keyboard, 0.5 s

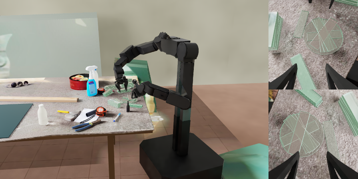R -95 732 1982, 21 86 -46, -92 2 -39, 53. L 5 734 1845, -48 73 49, 72 0 70, 53. Camera 809, 0 34 94, 100 0 0

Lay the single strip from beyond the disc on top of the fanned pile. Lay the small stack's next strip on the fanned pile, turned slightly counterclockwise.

R> a27 f9 s13 i7 q6 j3 z2 L> d16 f7 s23 q17
